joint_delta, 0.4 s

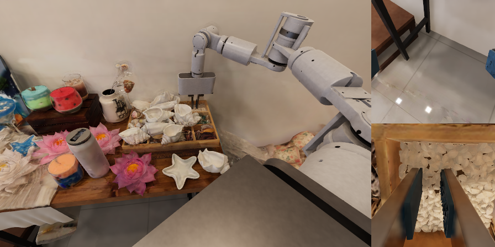R joints 6 55 4 -53 85 93 50, 545 -482 30, 11 -6 -99, -53 -85 -1, 14. L joints -80 -90 106 -99 20 44 -22, 515 406 -263, 74 0 -67, 0 -100 0, 94. Torso joints 255. Base. Head -38 42. Camera 44 -35 510, 59 -46 -67, -61 -79 0

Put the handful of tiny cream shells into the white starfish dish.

R513500500501501517500496 B500500500 E500500
